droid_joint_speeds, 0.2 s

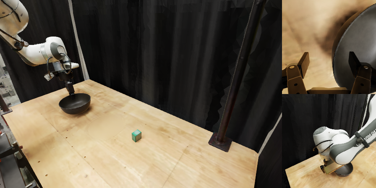R joints 26 45 12 -95 -24 126 61, 525 341 48, -4 -26 -97, -17 -95 26, 68. Camera 296 -504 489, 61 63 -49, 71 -70 -2

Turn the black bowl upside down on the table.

[0.00, 0.00, 0.00, 0.00, 0.00, 0.00, 0.00, 0.23]
